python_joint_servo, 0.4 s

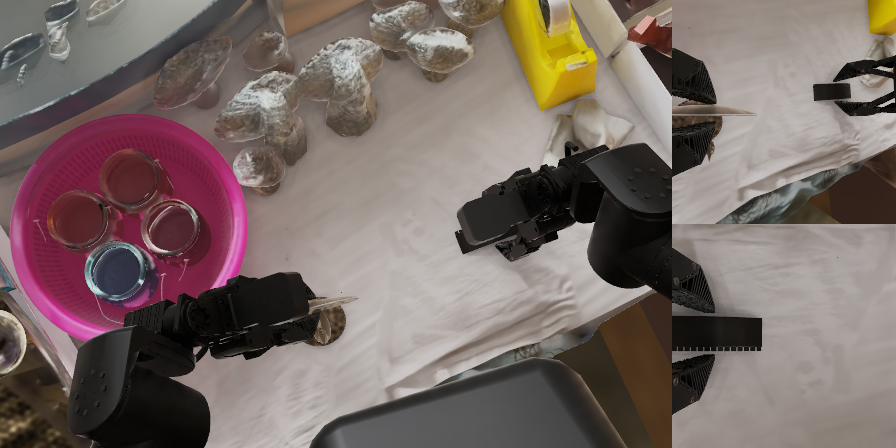R joints -5 -41 42 -94 32 21 59, 292 -217 15, -2 23 -97, 99 11 0, 40. L joints 11 35 -30 -122 -27 32 -63, 243 57 125, 0 -57 -82, -100 0 0, 18. Camera 168 42 1230, 15 -4 -99, -25 -97 0
right.servo_j([-0.092, -0.711, 0.724, -1.648, 0.561, 0.371, 1.033])
right.gripper.move(0.040)
left.servo_j([0.191, 0.609, -0.520, -2.122, -0.479, 0.554, -1.100])
left.gripper.move(0.018)

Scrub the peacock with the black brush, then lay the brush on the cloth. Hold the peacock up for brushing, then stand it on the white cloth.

right.servo_j([-0.089, -0.711, 0.720, -1.650, 0.559, 0.375, 1.032])
right.gripper.move(0.000)
left.servo_j([0.189, 0.607, -0.520, -2.123, -0.480, 0.556, -1.101])
left.gripper.move(0.000)
